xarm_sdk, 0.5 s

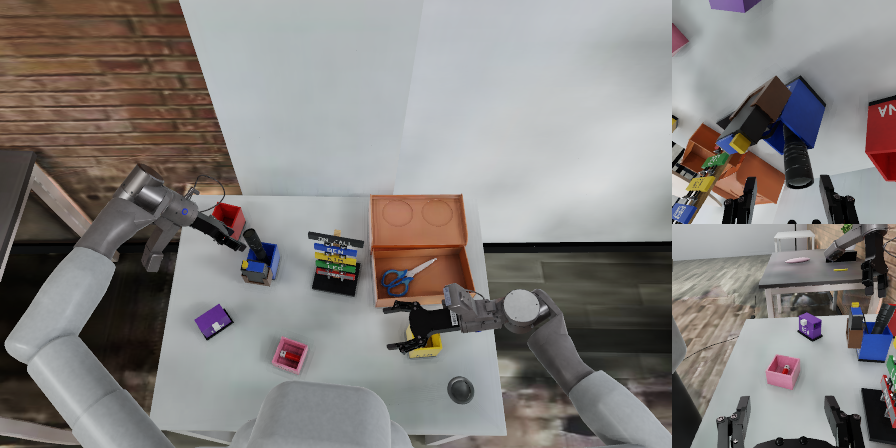R 290 -131 191, -9 96 -26, 99 7 -9, 70. L 501 221 160, 1 -54 -84, 74 57 -36, 59. Camera 15 -21 1214, 45 1 -89, 2 -100 0
right.set_servo_cartesian([289.5, -131.1, 190.6, -161.9, -73.9, 76.5])
right.set_gripper_position(844)
left.set_servo_cartesian([501.1, 221.4, 160.5, -157.0, 24.0, 137.2])
left.set_gripper_position(715)

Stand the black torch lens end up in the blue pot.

right.set_servo_cartesian([289.7, -131.2, 190.5, -162.1, -73.8, 76.6])
right.set_gripper_position(850)
left.set_servo_cartesian([489.8, 251.6, 168.1, -153.2, 27.3, 139.6])
left.set_gripper_position(724)
